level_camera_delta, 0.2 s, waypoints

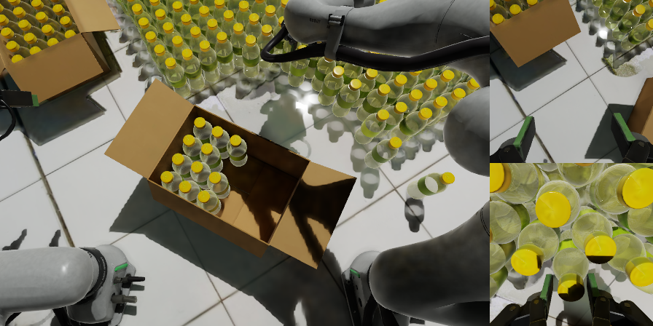R 141 764 555, -1 100 -1, 89 0 -46, 45. L -486 556 296, 3 90 44, 100 -4 1, 90. Camera 925, -3 96 28, 100 3 0

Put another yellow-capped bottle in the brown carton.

R501498499500501500501
